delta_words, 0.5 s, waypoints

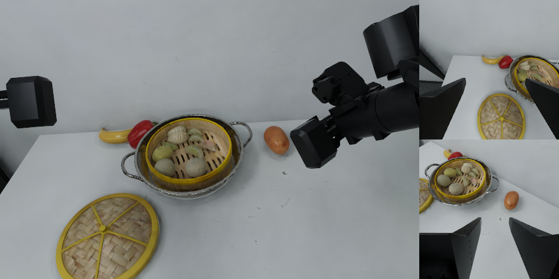R 157 328 338, -39 74 55, 81 0 58, 40. L -311 226 313, -5 65 75, 100 1 6, 86. Camera 549, -5 70 71, 100 8 0

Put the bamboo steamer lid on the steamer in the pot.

R right 0 close 1 L right 36 down 175 near 31 tipnear 15 cw 6
